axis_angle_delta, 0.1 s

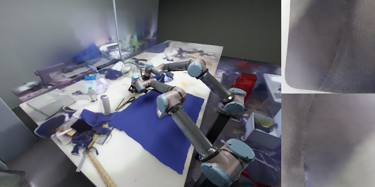R 878 -215 16, 16 -5 -99, 86 -47 17, 1. L 935 -48 15, 35 -33 -88, -78 42 -46, 0. Camera 250 837 779, 45 -68 -58, -83 -55 0

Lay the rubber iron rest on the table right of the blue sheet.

right position: 0.1 0.5 2.6; rotation: 0.49 -0.53 0.69 0.4; gripper: 0.0
left position: -0.1 -0.5 2.8; rotation: -0.69 -0.44 -0.57 0.4; gripper: 0.0
